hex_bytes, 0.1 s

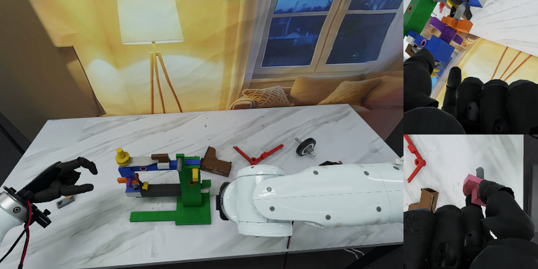R 104 524 260, 44 89 -10, 55 -36 -76, 11, tips 21 -135 196, 28 -138 192, -1 -111 118, 8 -116 107, 22 -114 97. L -298 483 331, 96 27 8, -7 -6 100, 29, tips -14 137 198, -4 163 191, -10 125 107, -2 127 93, 8 125 80. Camera 704, -1 70 72, 100 2 0

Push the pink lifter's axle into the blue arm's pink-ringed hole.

7BD7C3796888891779FFF800800800800800800800800800800800800800800800800800800800800800A67800800800800800800800800800800800800800800800
